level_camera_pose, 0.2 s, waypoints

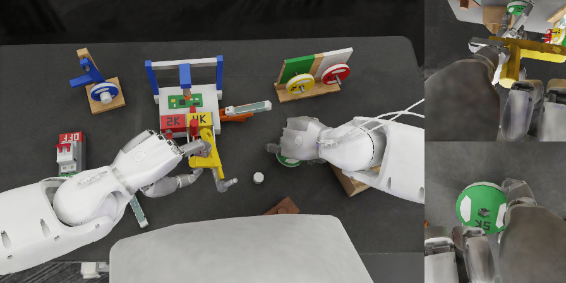R 193 791 294, 13 95 30, 90 2 -44, 65, tips -47 -56 203, -46 -135 201, -16 -72 106, 1 -77 95, 21 -84 84. L -19 644 214, 69 69 23, 28 -54 79, 17, tips -42 82 195, -41 109 195, -17 71 106, 1 78 96, 18 81 87. Camera 840, 0 93 37, 100 0 0
R548698323513595530590502456065t500500500i500500500m500500500r500500500l500500500 L495661303569569523528446579017t500500500i500500500m500500500r500500500l500500500

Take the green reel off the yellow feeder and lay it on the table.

R548702324513594530590501456052 L495661304569569523528446579000
